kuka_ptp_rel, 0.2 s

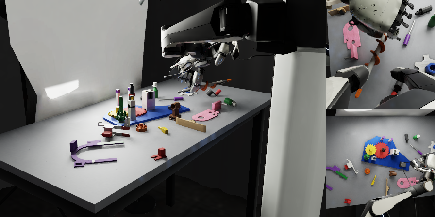R joints -75 -28 65 4 41 7, 423 -340 167, -3 64 -77, 97 -18 -18, 34, tips -12 -101 80, -12 -42 86, -23 -74 14, -41 -74 7, -58 -73 -5. L joints 19 -127 98 83 40 -10, 441 -216 66, -2 -15 -99, 86 -50 6, 14, tips 14 -91 76, 14 -51 76, 18 -72 14, 35 -73 4, 53 -71 -3. Camera -527 1046 492, 64 -71 -31, -74 -67 0

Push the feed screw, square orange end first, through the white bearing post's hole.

R: GRIP(32.7)
L: PTP_REL {A1 -1.62, A2 6.01, A3 -7.37, A4 -6.76, A5 -0.65, A6 2.08}
L: GRIP(0.0)
